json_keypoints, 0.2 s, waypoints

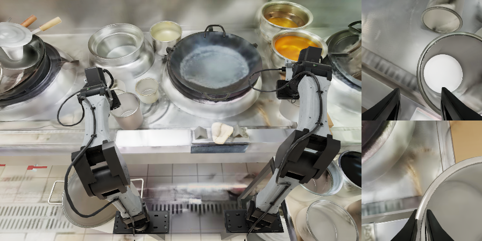R 419 -357 237, 45 -14 -88, -12 -99 10, 10. L 407 357 204, 49 26 -83, 49 -87 1, 44. Camera -111 40 859, 56 2 -83, -1 -100 -3
{"right": {"points": [364.9, -339.4, 342.8, 420.5, -341.7, 235.4, 416.9, -371.3, 238.3]}, "left": {"points": [348.9, 325.4, 303.8, 423.0, 328.8, 204.2, 391.7, 384.4, 203.3]}}

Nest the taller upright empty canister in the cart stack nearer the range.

{"right": {"points": [336.2, -362.2, 369.9, 381.6, -387.6, 261.3, 377.2, -406.6, 265.7]}, "left": {"points": [349.0, 325.4, 303.8, 423.2, 328.5, 204.2, 391.6, 384.7, 203.3]}}
